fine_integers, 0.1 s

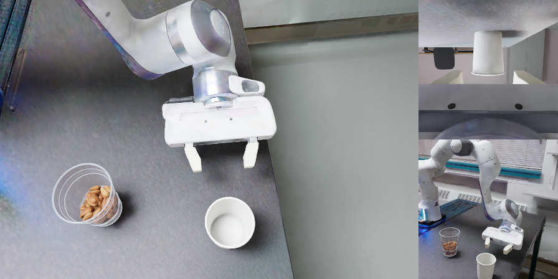R 581 -187 89, 1 -97 -24, 100 1 0, 79. Camera 540 -390 580, 4 45 -89, 100 -8 0
58055,-18723,8942,13813,13901,-10796,7919

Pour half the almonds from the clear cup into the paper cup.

54631,-18301,15621,13858,13909,-10842,7980
